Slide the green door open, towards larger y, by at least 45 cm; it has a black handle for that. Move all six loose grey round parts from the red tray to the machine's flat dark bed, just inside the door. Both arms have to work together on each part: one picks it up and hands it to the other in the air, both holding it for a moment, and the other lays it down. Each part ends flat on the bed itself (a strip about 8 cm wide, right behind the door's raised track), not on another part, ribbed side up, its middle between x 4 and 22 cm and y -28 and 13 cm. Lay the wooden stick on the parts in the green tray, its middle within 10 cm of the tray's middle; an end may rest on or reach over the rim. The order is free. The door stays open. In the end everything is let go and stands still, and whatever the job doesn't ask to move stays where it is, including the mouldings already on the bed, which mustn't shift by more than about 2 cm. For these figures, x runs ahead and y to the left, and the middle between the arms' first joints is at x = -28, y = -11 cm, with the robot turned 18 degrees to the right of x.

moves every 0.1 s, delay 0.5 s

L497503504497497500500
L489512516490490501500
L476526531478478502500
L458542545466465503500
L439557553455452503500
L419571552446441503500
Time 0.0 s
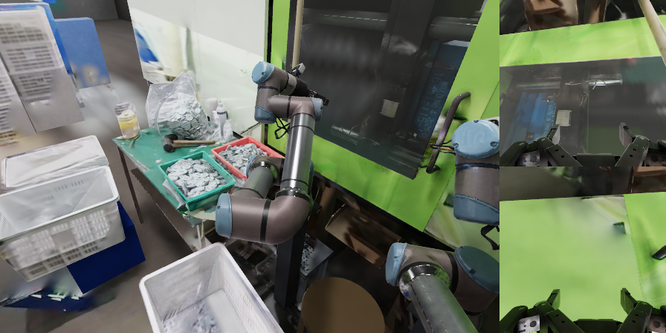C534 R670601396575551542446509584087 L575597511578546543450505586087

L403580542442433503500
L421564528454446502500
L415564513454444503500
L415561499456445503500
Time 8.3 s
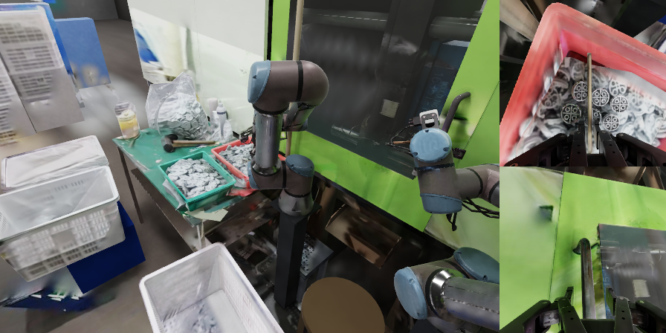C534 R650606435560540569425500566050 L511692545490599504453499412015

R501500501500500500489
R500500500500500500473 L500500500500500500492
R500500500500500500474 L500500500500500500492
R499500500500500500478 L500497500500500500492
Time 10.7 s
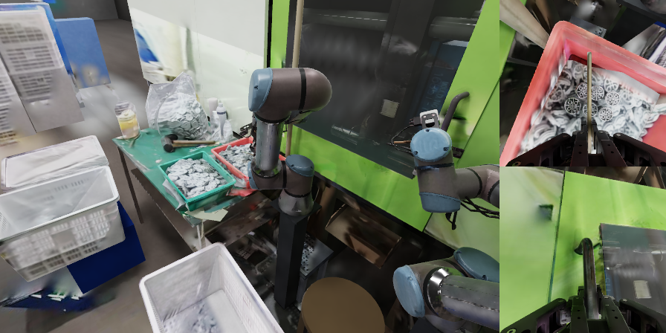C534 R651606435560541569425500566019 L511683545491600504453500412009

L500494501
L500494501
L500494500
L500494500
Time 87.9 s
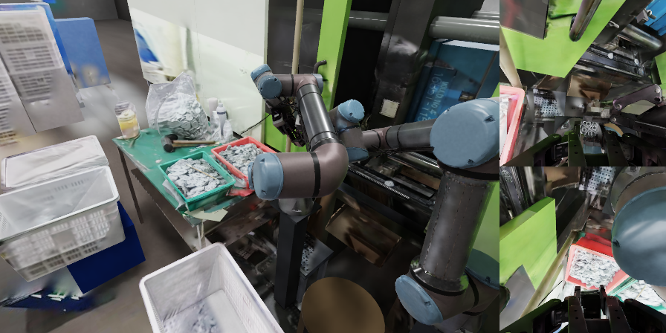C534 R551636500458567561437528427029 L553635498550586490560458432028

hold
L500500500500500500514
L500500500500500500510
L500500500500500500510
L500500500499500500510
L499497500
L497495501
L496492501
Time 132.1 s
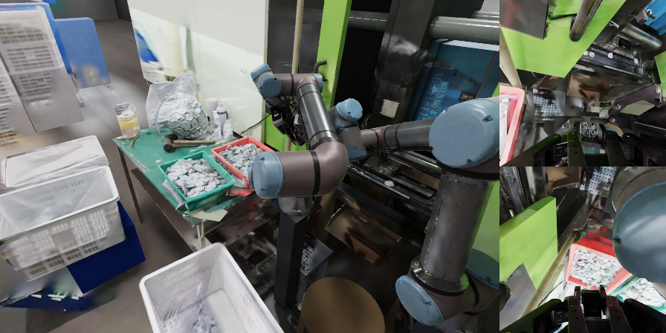C534 R551636501459567562437528428029 L553635498550586490560458432029

L500500499500500500509
L500500499500500500509
L499497500
L497495500
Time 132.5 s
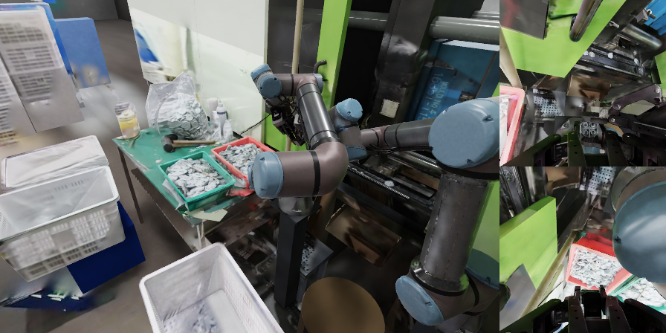C534 R551636501459567562437528428029 L553635498550586490560458432029

L496493501
L495492501
L495493502
L495493502
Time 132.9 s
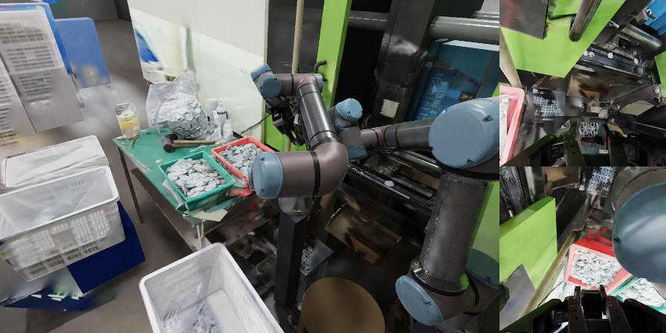C534 R551636501459567562437528428029 L553635498550586490560458432038

L495494502
L495494502
L495495502
L495495502
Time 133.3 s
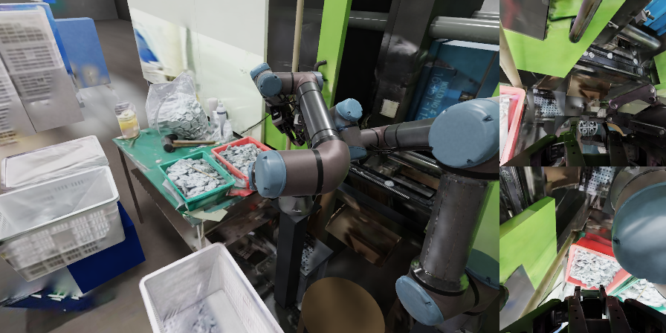C534 R551636500459567561437528427029 L552634498550586490560458432037

L496496502
R501496499 L493494504
R502492498 L491492505
R502493498 L492493505
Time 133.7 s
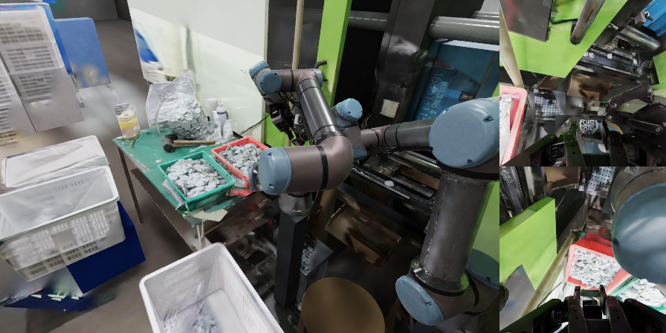C534 R551636500459567561437528427029 L551632499550586490560458432037

R501494498 L494495504
R501496499 L496497502
R500498500 L497499501
R500498500
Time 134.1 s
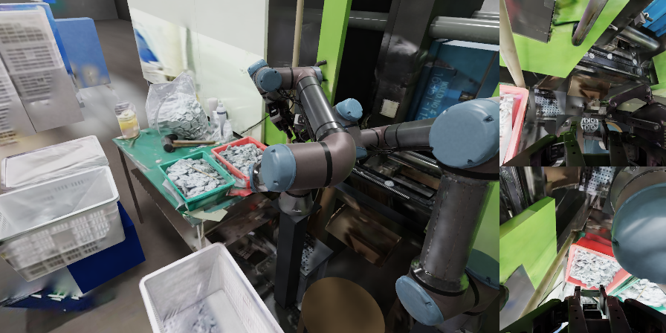C534 R551636500459567561437528427029 L550631499550586490560458432037

hold
hold
hold
hold
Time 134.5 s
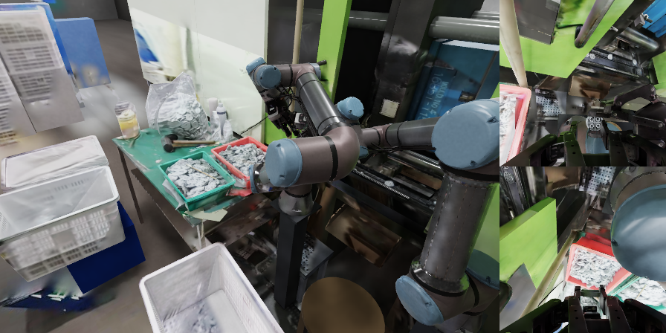C534 R551635500459567561437528427029 L549630500550586490560458432037

hold
R502502501
R508506504498504501490
R517511509496510502490
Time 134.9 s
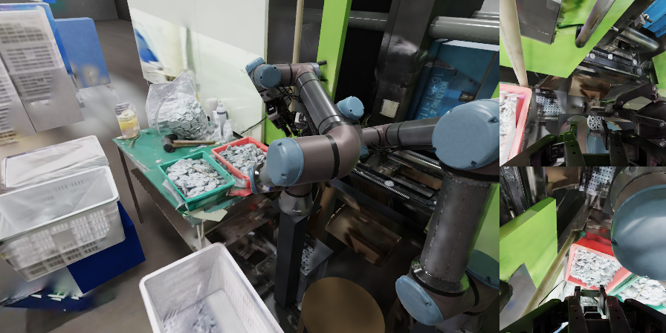C534 R551634500459567561437528427029 L548630500550586490560458432037

R529519515492517503490
R541528520489524504490
R553536524486531505490
R565541527485537506490
R575545528484543507490
R584548528484547508490
R592550525485551508490
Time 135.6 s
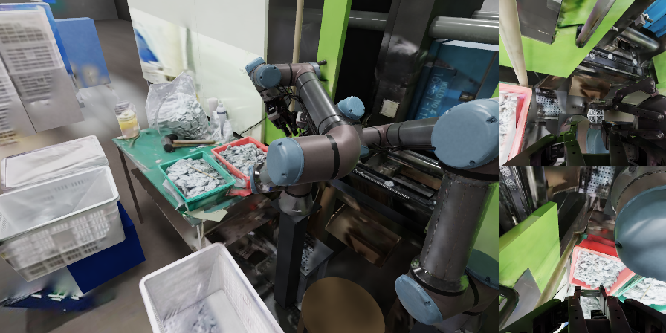C534 R554636502462568562432525431029 L548630500550586490560458432037

R598550522486554508490
R602550517488557507490
R603549512490558506490
R603547507492558505490
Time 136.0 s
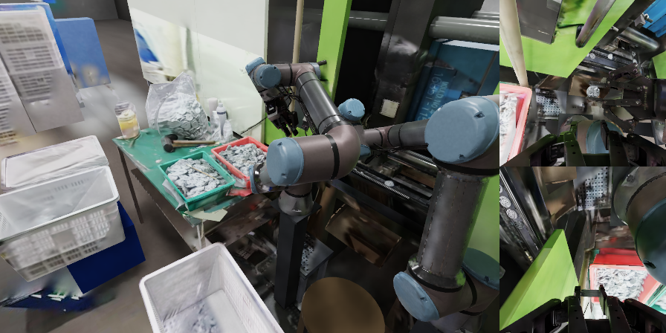C534 R569645508477574562414514451029 L548630500550586490560458432037

R601543503494556504490
R597539499496554503490
R590534495498550502490
R583530493500546501490
